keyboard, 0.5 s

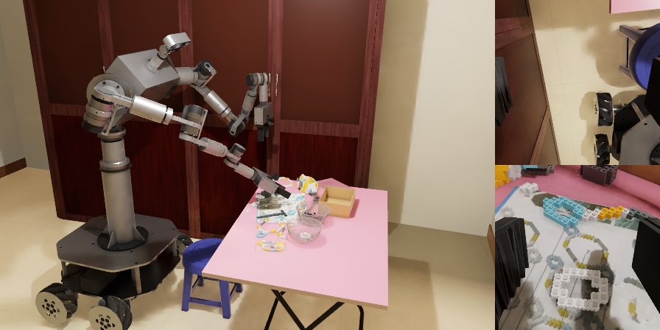R 163 802 1852, 80 55 23, 28 0 -96, 58. L 80 660 2230, 1 100 0, -36 0 -93, 72. Camera 859, 0 34 94, 100 0 0

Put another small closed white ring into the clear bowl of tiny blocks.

R> d1 f10 w3 L> x1
